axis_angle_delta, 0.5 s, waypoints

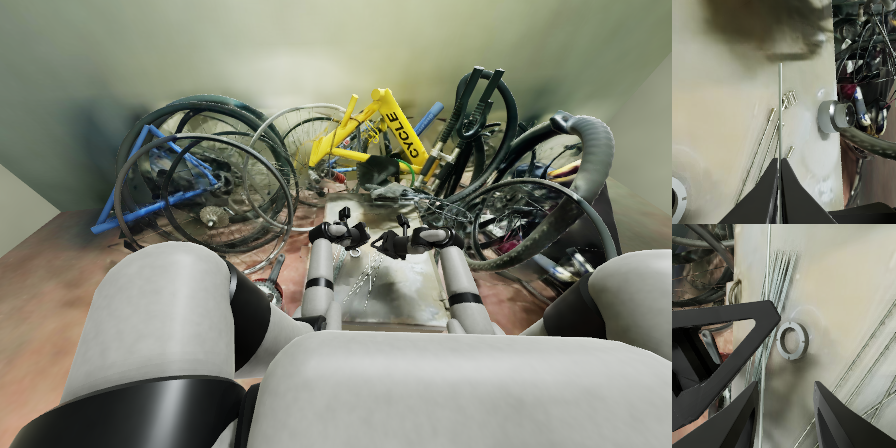R 529 -70 342, 42 64 -64, 3 -72 -70, 33. L 577 -43 340, 51 -65 -56, -5 -68 74, 2. Base. Camera 66 64 935, 69 1 -72, 3 -100 0

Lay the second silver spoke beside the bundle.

right position: 3.8 -3.5 -2.2; rotation: -0.88 -0.21 0.42 21.6; gripper: 3.4
left position: 2.2 7.9 -1.5; rotation: 0.94 -0.10 -0.31 25.9; gripper: 0.0
base: 0.0 0.0 0.0
